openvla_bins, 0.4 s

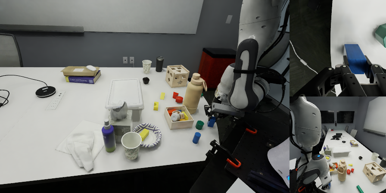R 391 131 809, -2 76 65, -96 -19 19, 29. Camera 605, 4 -82 -57

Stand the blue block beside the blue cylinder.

106 76 94 131 84 97 0
